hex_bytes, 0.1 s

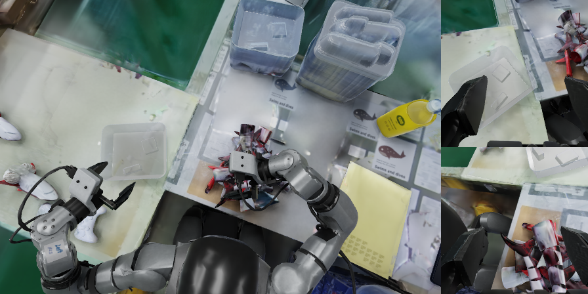R 32 680 52, -75 64 -14, 6 27 96, 80. L -230 627 57, 47 58 67, 83 -4 -55, 80. Camera 858, 2 98 20, 100 -2 0

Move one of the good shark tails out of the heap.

7D88088337F17137B7000800800800800800800000
